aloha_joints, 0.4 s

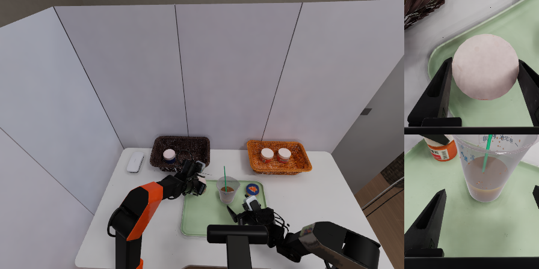R joints 53 100 -21 -60 -20 5, 283 -59 98, 80 49 -34, 52 -85 0, 90. L joints -31 110 -69 8 1 1, 389 107 60, 51 -30 -80, -51 -86 0, 63. Camera -76 57 858, 70 4 -71, 4 -100 -2
[-0.539, 1.924, -1.206, 0.145, 0.015, 0.022, 0.65, 0.917, 1.745, -0.370, -1.047, -0.355, 0.094, 0.93]

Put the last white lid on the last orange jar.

[-0.536, 1.962, -1.267, 0.207, 0.016, 0.015, 0.54, 0.917, 1.745, -0.370, -1.047, -0.355, 0.094, 0.93]
